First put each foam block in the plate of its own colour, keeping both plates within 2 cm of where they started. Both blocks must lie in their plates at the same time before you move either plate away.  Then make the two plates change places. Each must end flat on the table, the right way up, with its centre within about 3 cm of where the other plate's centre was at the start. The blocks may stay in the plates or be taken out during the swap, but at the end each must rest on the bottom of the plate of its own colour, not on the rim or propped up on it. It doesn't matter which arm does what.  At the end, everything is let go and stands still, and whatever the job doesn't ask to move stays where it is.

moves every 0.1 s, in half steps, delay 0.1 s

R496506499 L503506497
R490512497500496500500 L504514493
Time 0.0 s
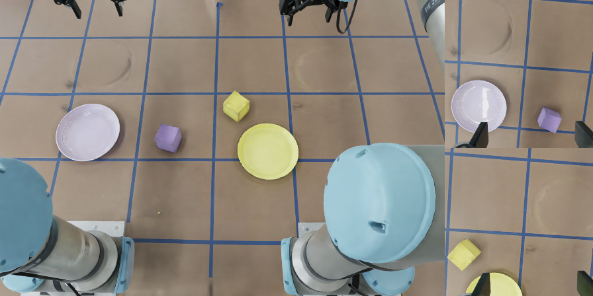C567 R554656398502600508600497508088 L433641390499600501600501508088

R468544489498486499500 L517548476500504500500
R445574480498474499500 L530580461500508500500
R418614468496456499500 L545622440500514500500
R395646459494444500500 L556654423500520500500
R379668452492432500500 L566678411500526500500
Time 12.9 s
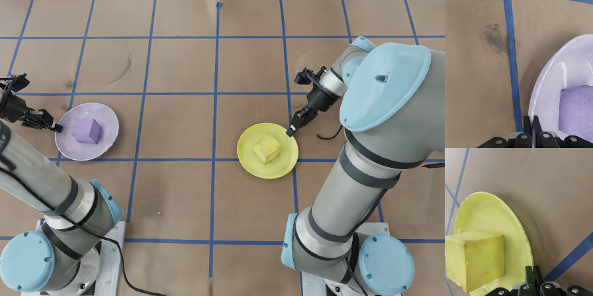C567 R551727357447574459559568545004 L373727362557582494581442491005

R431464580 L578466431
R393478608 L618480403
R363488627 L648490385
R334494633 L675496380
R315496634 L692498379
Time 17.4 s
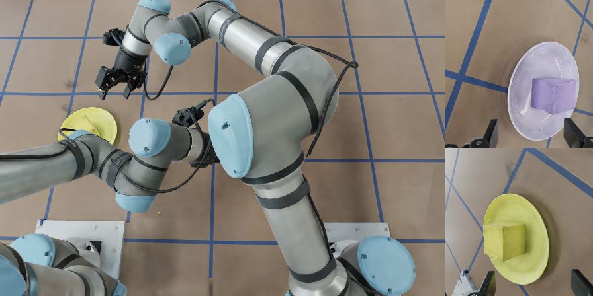C567 R419708378447574458559567545083 L507707333553582521576443530076

R501494502 L498498499500500500506
R501494502
hold
hold
hold
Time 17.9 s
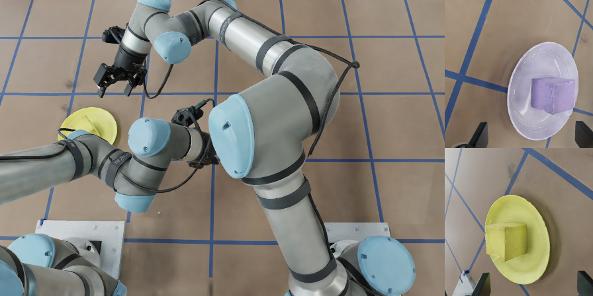C567 R419706379447574459558567546088 L507706333553582521576443530088

R501504498
hold
hold
hold
hold
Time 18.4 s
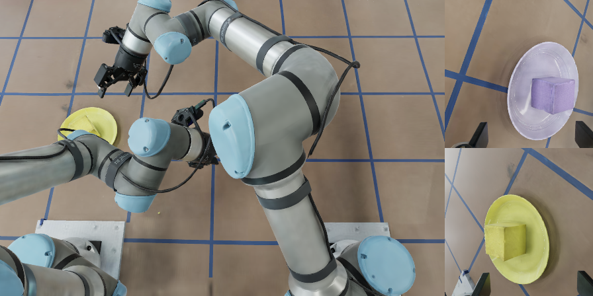C567 R419707378447574459558567546088 L507706333553582521576443530088

hold
hold
hold
hold
hold
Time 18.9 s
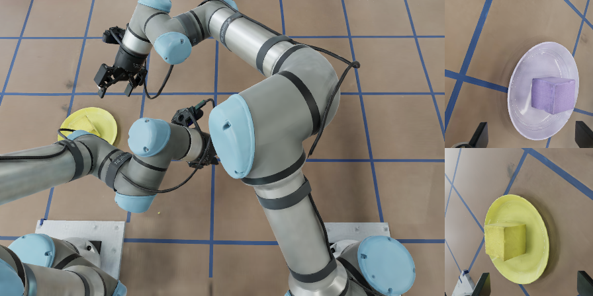C567 R419707378447574459558567546088 L506706333553582521576443530088

hold
hold
hold
hold
hold
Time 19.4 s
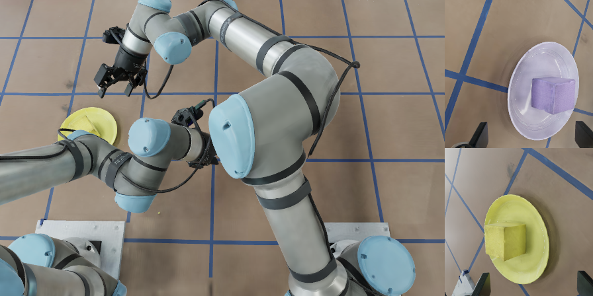C567 R419707378447574459559567546088 L506706333553582521576443530088

done
